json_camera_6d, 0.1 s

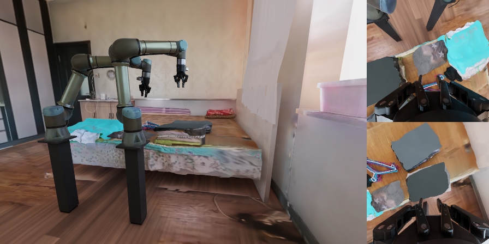R -22 -307 1309, -1 98 18, 83 11 -55, 44. L -372 -250 1446, -17 94 29, -81 -30 50, 44. Camera 438, 0 -98 -18
{"right": {"position": [-0.022, -0.307, 1.309], "rotation": [0.557, -0.140, 0.818, 0.830, 0.109, -0.547], "gripper": 0.044}, "left": {"position": [-0.372, -0.250, 1.446], "rotation": [-0.557, 0.150, -0.817, -0.813, -0.300, 0.499], "gripper": 0.044}}

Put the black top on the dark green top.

{"right": {"position": [-0.022, -0.307, 1.309], "rotation": [0.557, -0.139, 0.819, 0.830, 0.110, -0.546], "gripper": 0.044}, "left": {"position": [-0.389, -0.223, 1.472], "rotation": [-0.557, 0.150, -0.817, -0.813, -0.300, 0.499], "gripper": 0.044}}
